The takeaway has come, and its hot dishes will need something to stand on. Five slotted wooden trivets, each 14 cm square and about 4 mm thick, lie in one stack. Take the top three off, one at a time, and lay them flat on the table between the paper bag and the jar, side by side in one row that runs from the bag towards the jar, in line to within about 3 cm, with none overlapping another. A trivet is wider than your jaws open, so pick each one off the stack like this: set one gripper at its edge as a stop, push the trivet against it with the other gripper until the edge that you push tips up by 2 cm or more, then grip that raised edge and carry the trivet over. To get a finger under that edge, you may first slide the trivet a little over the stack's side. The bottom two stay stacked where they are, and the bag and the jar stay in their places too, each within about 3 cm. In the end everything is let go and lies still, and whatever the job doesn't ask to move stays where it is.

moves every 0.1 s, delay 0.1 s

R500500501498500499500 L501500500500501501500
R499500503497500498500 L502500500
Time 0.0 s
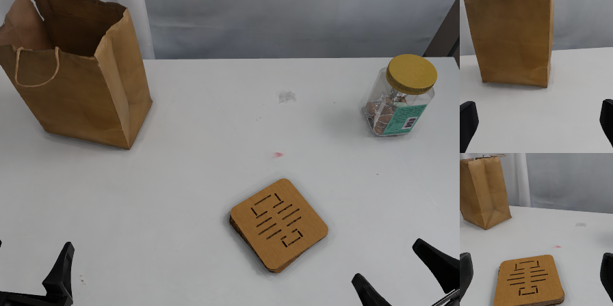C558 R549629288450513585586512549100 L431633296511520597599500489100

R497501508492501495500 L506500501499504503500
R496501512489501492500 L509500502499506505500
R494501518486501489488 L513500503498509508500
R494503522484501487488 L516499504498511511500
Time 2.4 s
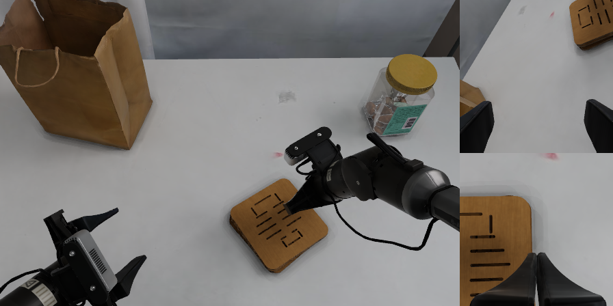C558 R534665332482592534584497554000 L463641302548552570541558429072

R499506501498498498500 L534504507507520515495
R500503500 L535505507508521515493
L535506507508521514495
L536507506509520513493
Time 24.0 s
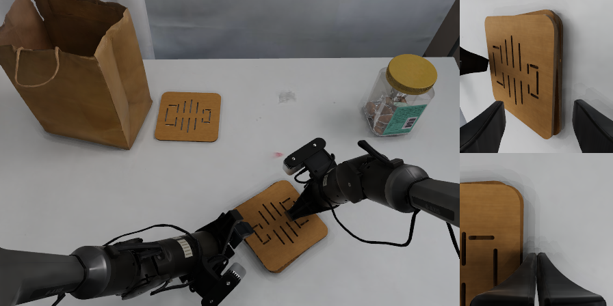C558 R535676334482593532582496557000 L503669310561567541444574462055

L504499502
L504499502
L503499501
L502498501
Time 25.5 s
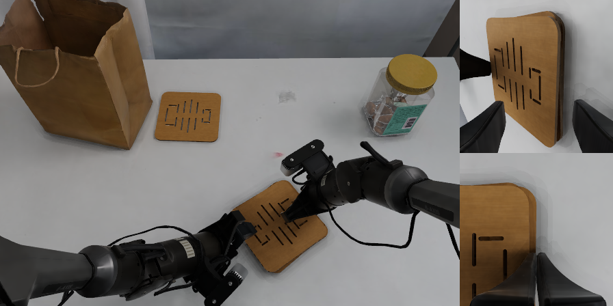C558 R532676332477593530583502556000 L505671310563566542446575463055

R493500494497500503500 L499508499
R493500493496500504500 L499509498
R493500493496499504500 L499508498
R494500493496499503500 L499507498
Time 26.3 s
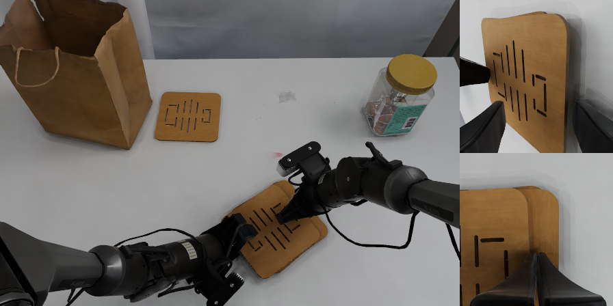C558 R529676330472592527582509556000 L505673311563565542446576463055

R500500498 L498502498
R500500498 L498502498
L498502498
L498502499
L498501499
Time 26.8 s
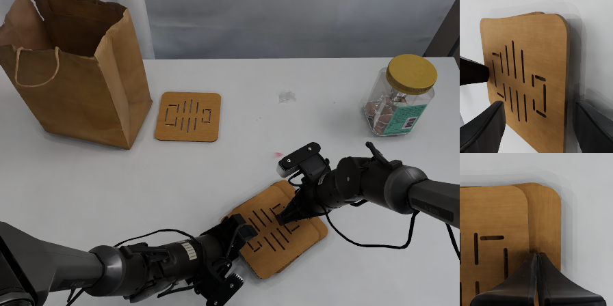C558 R529676329472593525582510556000 L505674310563566541446575463055

hold
hold
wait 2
R500500501 L504500502501499500500
R500501501 L508500503501497500500
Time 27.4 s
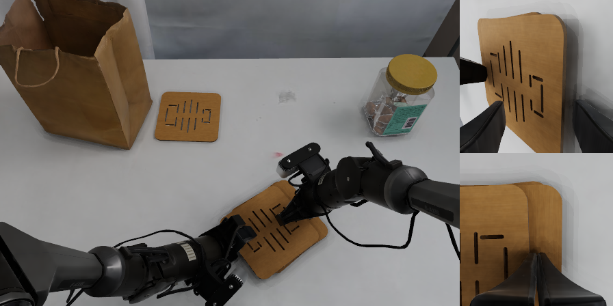C558 R529676329472593525582510556000 L505674310563566541446575462055

L510499505
L512497508
L509493507
L507491504
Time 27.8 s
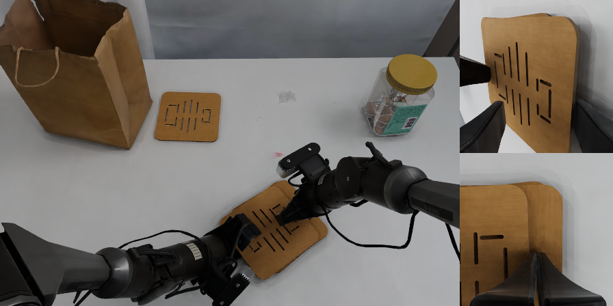C558 R529676329472593525582510556000 L507674311562566543446575462055

L507485504501500498500
L509478506503500495500
L509476506504500493487
L509476506506500492487
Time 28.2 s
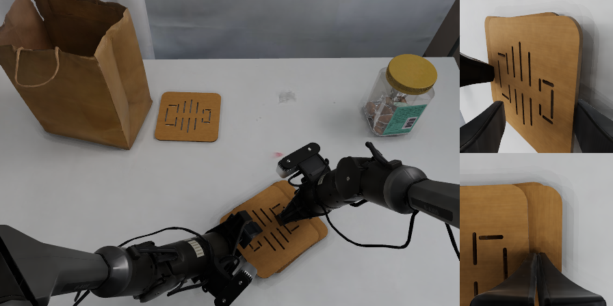C558 R529676330472592526582509556000 L507672312562566544447576461049

L509476506507500490477
R500500498 L509477506508500489482
R500501498 L507481505506500492477
R500501498 L505484505505500494484
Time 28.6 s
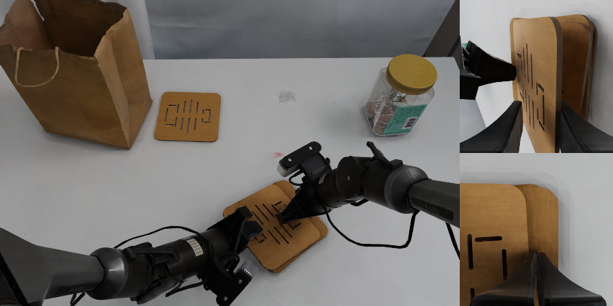C558 R529676330472592526582509556000 L510666313567557547454582467017

L503488503503500496483
L502491503502500497489
L501495502501499499495
L498502500
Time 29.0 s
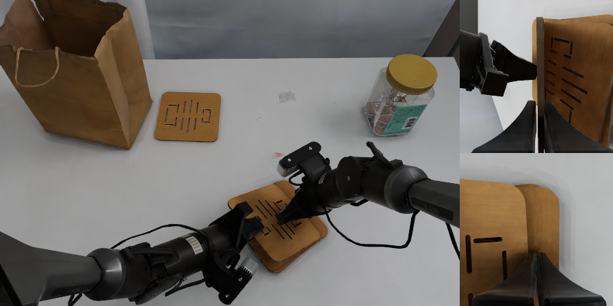C558 R529676330472592526582510556000 L511663314570552549458586470004

R503495501 L497497499
R506489503 L495491498
R511477504 L494482496
R516464506 L494475496
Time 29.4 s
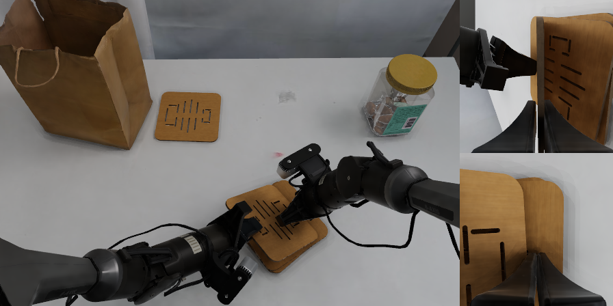C558 R530675328472593523582511556000 L510661313568554549456584468004

R514470507 L497479497
R510482506 L500487499
R506491505 L501493500
R504493506 L501494500
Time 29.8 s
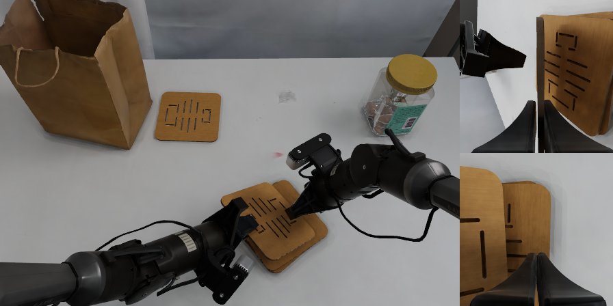C558 R532669329471593523582511557000 L508658312568555549456584467004

R504493506 L502493501
R504493506 L502493501
R503493505 L502495501
R501495504 L501496501
